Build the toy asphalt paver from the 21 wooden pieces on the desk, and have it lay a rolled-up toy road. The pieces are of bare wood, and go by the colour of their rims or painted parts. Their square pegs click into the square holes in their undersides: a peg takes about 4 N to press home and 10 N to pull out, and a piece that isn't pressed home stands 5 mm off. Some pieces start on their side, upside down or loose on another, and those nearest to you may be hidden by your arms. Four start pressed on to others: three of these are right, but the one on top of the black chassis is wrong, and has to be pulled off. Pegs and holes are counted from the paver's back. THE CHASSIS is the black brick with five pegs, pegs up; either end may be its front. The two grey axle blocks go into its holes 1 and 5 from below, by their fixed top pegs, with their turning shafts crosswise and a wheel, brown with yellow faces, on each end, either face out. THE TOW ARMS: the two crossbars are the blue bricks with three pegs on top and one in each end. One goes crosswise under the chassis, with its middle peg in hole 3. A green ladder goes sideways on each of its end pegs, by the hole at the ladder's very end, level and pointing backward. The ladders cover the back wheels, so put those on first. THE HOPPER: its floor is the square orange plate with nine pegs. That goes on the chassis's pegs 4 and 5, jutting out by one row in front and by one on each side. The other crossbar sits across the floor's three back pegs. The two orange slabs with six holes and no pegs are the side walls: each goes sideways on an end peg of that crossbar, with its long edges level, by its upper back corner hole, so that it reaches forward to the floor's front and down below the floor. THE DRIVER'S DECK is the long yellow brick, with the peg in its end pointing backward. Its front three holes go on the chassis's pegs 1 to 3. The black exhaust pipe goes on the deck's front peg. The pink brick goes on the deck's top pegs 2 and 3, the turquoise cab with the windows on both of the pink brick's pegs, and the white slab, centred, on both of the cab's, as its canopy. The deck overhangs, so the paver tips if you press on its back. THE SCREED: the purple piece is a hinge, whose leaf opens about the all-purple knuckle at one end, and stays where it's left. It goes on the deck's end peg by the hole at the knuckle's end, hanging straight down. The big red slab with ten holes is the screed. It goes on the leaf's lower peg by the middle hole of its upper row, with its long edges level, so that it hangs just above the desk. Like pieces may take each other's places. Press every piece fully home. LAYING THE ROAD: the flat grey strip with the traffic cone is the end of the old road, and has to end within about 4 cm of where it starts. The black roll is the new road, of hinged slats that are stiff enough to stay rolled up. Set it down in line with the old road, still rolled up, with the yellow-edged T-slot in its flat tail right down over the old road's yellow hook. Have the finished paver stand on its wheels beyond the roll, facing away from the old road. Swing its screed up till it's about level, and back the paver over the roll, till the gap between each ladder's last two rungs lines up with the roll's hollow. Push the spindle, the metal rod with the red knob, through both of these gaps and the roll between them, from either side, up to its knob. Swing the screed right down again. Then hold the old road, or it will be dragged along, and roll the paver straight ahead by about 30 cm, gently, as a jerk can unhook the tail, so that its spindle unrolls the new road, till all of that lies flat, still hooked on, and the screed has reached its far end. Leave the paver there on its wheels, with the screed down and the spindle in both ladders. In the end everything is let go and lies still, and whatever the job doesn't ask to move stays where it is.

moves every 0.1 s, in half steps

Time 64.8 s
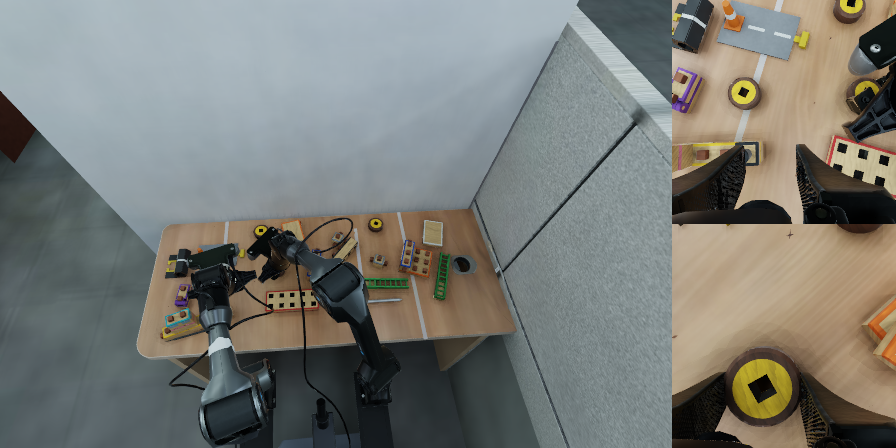C556 R452753381477596517561501579051 L428716350486592538593499536037

R506518494
R506518494
R506516494
R500500500500500500490
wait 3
R502502499500500500524
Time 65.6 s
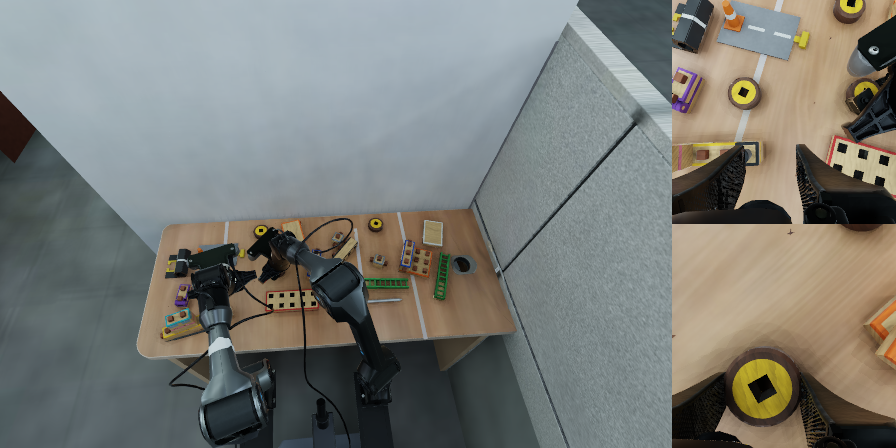C556 R452753381477596517561501579051 L428716350486592538593499536037

R500502500500500500524
R500502500500500500520
hold
hold
